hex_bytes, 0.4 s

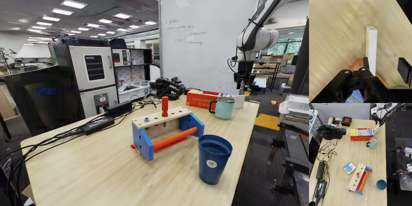R 550 202 797, 4 100 -2, 17 -3 -98, 49. Camera 342, -1 34 94, 100 1 0

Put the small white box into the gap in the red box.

7FF80689D8007F27FE70D
